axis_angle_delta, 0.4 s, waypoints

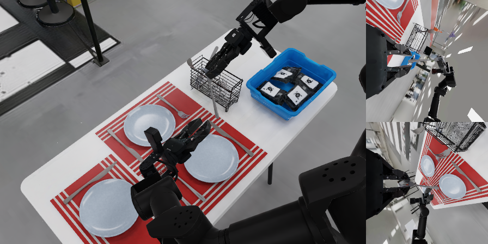R 539 3 296, 14 79 -60, -81 44 39, 21. L 467 96 180, 10 -99 5, -89 -7 45, 35. Camera 38 577 1059, 44 -40 -80, -68 -73 -1

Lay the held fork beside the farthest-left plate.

right position: -0.2 0.1 -0.1; rotation: 0.95 0.29 -0.14 0.2; gripper: 0.0
left position: 0.2 -5.4 0.1; rotation: 0.00 0.99 0.12 4.0; gripper: 3.6
